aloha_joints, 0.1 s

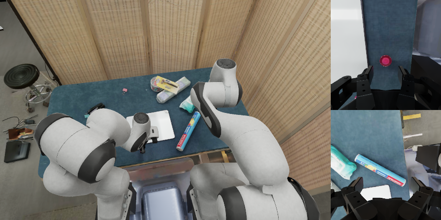R joints -1 -41 0 -153 -1 113 45, 337 -252 327, 3 -3 -100, -100 0 -3, 85. L joints -8 -12 -26 -174 -5 160 7, 248 111 72, -1 9 -100, -99 -15 0, 45. Camera -193 -12 1140, 55 -2 -84, -2 -100 1
[-0.147, -0.208, -0.462, -3.042, -0.084, 2.797, 0.119, 0.53, -0.011, -0.720, 0.008, -2.666, -0.020, 1.977, 0.793, 1.00]

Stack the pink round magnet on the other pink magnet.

[-0.146, -0.208, -0.462, -3.042, -0.084, 2.797, 0.119, 0.52, -0.011, -0.720, 0.008, -2.666, -0.020, 1.977, 0.793, 1.00]
